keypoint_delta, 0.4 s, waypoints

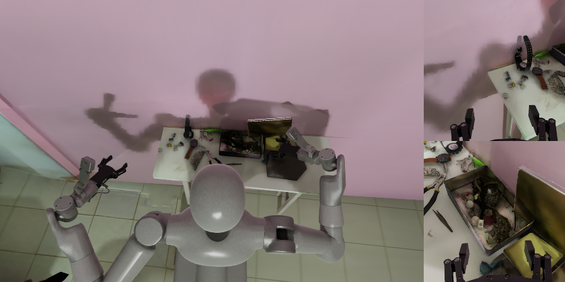R 311 1045 570, -65 54 53, 60 -7 80, 71. L -377 973 448, 42 31 85, 90 -2 -44, 71. Camera 1206, 1 87 50, 100 -2 0

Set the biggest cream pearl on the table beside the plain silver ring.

R457499539527541470493515486
